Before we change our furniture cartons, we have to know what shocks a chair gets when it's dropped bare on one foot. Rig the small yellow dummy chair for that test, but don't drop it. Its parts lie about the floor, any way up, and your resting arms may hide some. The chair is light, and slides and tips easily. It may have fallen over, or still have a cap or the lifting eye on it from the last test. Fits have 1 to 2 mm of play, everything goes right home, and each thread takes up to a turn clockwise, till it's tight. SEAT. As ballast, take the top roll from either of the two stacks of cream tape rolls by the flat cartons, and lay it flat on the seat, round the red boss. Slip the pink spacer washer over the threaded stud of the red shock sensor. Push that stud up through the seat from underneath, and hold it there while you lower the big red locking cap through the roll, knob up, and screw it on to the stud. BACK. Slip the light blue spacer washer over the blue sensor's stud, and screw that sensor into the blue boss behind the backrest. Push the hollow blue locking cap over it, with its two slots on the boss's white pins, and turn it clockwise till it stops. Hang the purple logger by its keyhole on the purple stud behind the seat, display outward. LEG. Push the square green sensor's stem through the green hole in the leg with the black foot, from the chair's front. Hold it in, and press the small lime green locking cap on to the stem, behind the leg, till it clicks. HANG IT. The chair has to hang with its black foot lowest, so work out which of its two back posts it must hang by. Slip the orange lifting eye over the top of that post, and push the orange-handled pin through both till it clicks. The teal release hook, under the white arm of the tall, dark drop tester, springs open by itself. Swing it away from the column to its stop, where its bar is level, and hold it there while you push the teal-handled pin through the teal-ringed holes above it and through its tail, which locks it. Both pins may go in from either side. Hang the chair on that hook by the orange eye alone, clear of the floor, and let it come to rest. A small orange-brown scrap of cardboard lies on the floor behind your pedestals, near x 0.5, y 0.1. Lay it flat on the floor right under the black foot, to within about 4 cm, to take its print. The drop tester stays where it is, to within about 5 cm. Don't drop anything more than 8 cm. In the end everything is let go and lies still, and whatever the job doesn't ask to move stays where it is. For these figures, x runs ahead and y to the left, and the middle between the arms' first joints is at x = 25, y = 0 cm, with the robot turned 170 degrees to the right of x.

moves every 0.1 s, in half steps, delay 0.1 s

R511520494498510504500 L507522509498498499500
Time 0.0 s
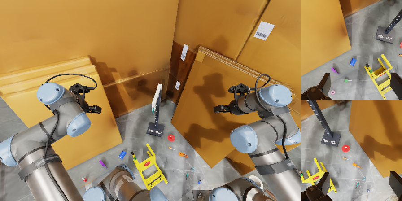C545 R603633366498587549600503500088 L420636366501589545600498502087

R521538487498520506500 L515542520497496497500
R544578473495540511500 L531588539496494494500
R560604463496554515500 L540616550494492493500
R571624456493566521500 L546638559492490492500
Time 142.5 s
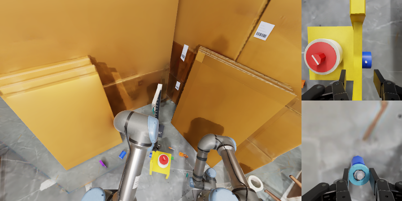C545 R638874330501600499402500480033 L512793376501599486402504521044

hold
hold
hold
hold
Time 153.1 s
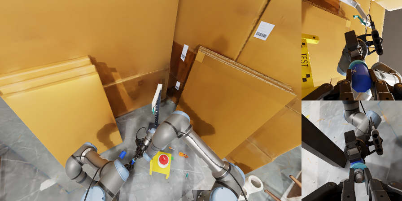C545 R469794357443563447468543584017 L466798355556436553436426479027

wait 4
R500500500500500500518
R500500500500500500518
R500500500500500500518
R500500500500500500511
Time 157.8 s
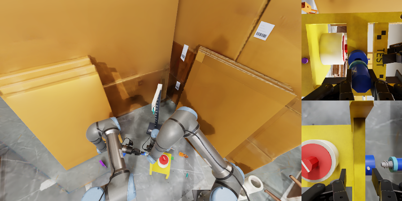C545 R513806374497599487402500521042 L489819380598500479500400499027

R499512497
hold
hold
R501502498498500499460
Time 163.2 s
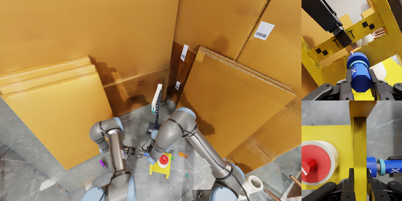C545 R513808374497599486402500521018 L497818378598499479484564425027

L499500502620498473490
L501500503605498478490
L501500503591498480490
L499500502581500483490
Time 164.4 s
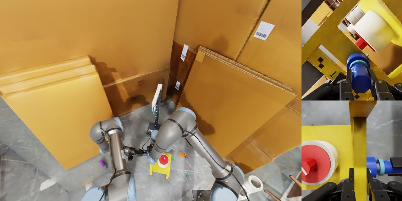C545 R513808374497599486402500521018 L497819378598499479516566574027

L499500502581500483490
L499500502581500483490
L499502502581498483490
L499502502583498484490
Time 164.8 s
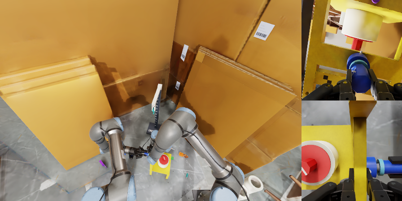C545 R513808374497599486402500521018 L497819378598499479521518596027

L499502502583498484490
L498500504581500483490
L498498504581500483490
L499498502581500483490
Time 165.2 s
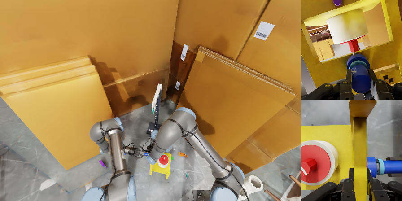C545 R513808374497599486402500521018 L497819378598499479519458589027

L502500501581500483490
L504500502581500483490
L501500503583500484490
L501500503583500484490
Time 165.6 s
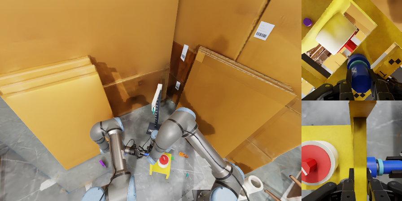C545 R513808374497599486402500521018 L498819378598499479512422561027

L501498503581500483490
L502498501582500481490
L501498503582500481490
L502500501581500483490
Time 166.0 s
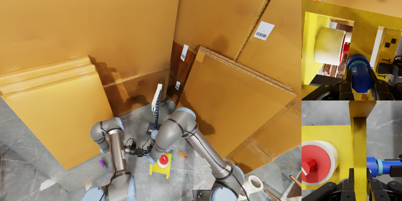C545 R513808374497599486402500521018 L498819379598499479502401512027

L502500501581498483490
L502500501581498483490
L501500503581500483490
L501500503550500489490
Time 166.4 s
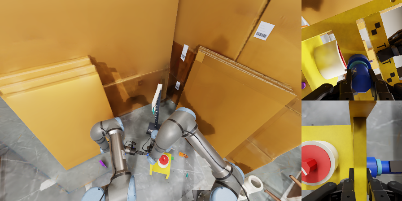C545 R513808374497599486402500521018 L498819378598499479491408461027

L501500503523500497490
L499498502
hold
L500500500
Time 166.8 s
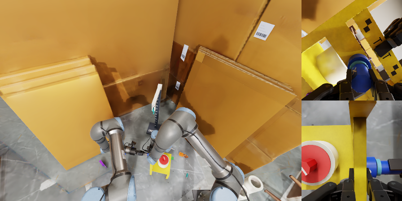C545 R513808374497599486402500521018 L499819378598499479488416447027

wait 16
L500500500545500491490
L500500500589500481490
L500500500608500477490
L499498502591500480490
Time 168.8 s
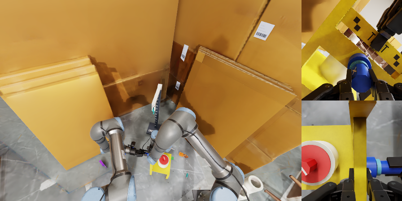C545 R513808374497599486402500521018 L499819378598500479483440422027

L500498500581500483490
L502500501581500483490
L502500501583500484490
L502498501581500483490
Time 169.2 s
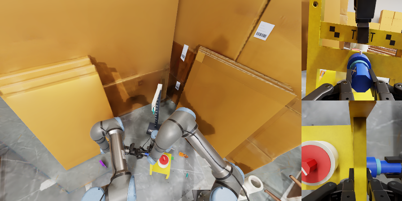C545 R513808374497599486402500521018 L499819378598500479479499402027

L502498501581500483490
L502498501581500483490
L500500500581500483490
L500500500581500483490
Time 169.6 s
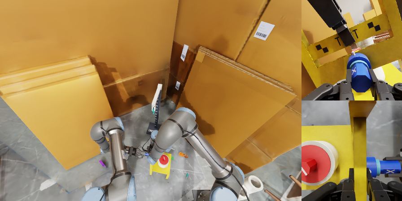C545 R513808374497599486402500521018 L499819378598500479482544412027

L500500500581500483490
L500500500581500483490
L498500499581500483490
L498500499581500483490
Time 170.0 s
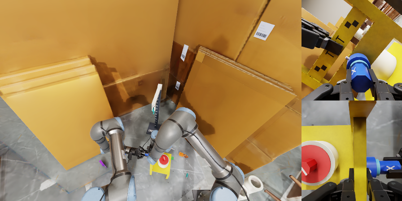C545 R513808374497599486402500521018 L499819377598500479490588453027

L500500500500500500490
L500500500500500500471
L500500500493500501471
L497498501524500495472
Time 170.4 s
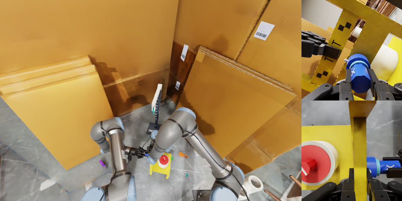C545 R513808374497599486402500521018 L499818377598500479492591460028

L497498501500500500471
L499498502500500500472
L499498502500500500518
L499498502500500500518
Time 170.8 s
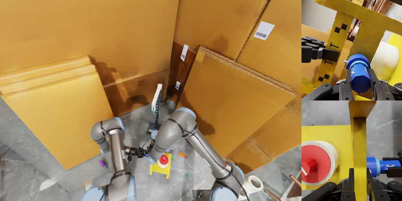C545 R513808374497599486402500521018 L499818377598500479493593465028

L499498502500500500518
L499500502500500500514
hold
hold
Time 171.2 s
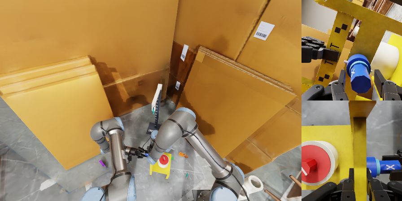C545 R513808374497599486402500521018 L499818377598499479493593464045

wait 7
L474500504
L448500510
L417506516496496500500
L408512517492492499500
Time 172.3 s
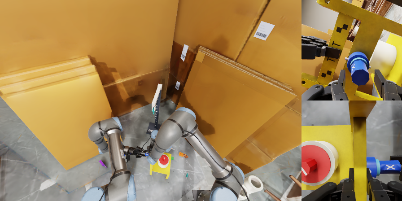C545 R513808374497599486402500521018 L493818379598500479493593465046

L395542511471472496506
L392568508453456493506
L387590504439440491511
L387594506439438489505
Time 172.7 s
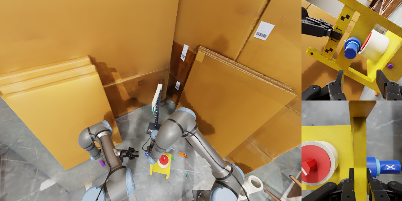C545 R513808374497599486402500521018 L474827381600495499504584446052

L385596503438438488510
L385596503438438488505
L385596505437438490510
L386594501437438490505
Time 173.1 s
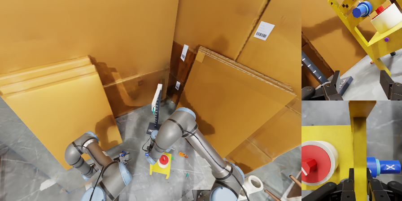C545 R513808374497599486402500521018 L452844383591497540535557426061

L386594501436438488510
L393590500439442489506
L430560500460460492505
L440554498464464493506
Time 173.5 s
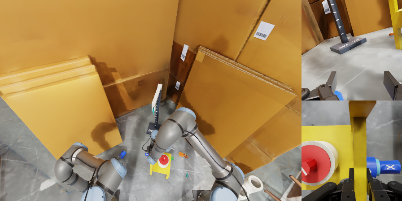C545 R513808374497599486402500521018 L431861384571514570565526429072

L455538498475474493505
L440554498465466491505
L452542499472472494500
L450546500470470494500
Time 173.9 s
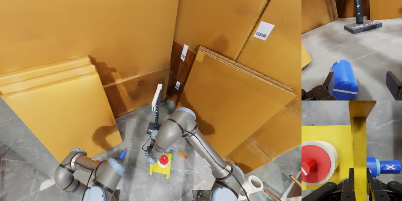C545 R513808374497599486402500521018 L420870384557526578579510439077

L454538500474474495500
L470528500482482497500
L490512498492492499500
L505502498
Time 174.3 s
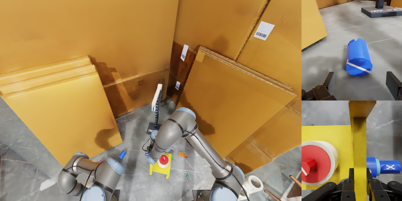C545 R513808374497599486402500521018 L412876385546536581587500451077

L503502497
hold
hold
hold
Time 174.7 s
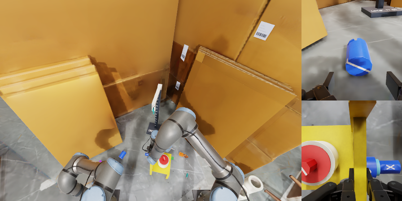C545 R513808374497599486402500521018 L413876384546536581587500451077

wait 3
L507496509488500508500
L511494520474500515500
L521490533455500524500
L519488541445500531500
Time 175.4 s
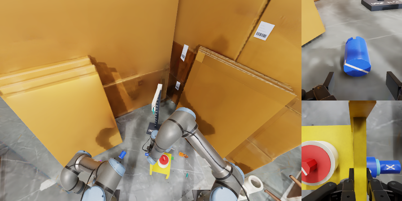C545 R513808374497599486402500521018 L415876387542551575587500451077

L522484544439500535500
L520484545439502535500
L521484546439500535500
L521482546439500535500
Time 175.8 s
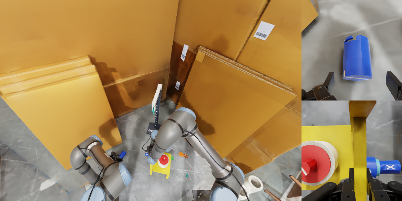C545 R513808374497599486402500521018 L419874394530581551587500451077

L522480544441500536500
L522480544439502535500
L524480545439502535500
L523478549441500536500
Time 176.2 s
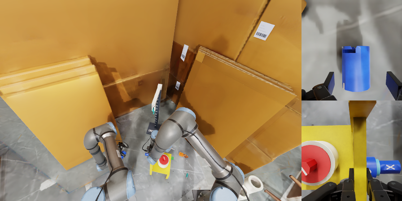C545 R513808374497599486402500521018 L424871402507599509587499450077

L521478548442500534500
L523478549442500534500
L519478543451502529500
L517480536458502526500
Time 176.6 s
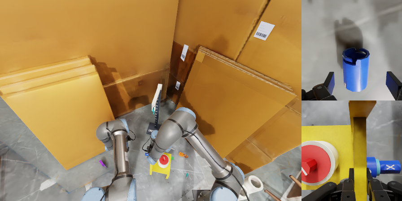C545 R513808374497599486402500521018 L427868408488596476587499451077

L508492517477500514500
L505498509491500505500
hold
hold
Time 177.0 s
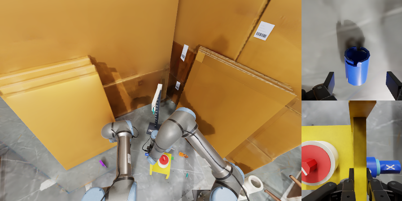C545 R513808374497599486402500521018 L429867412480591463587499450077

hold
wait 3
L495504491514500493500
L490508483526500485500
L482512471546500474500
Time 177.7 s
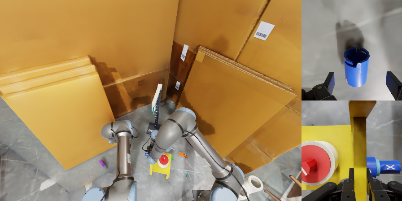C545 R513808374497599486402500521018 L429867410482593468587499450077

L479512469555500469500
L475514461563500466500
L475516461561500465500
L478518456561500465500
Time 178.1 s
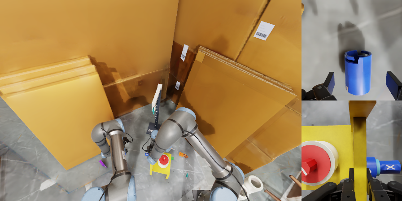C545 R513808374497599486402500521018 L425870405502600503587500450077

L477518457561500465500
L480516456561500465500
L478518456561500465500
L478516456561500465500
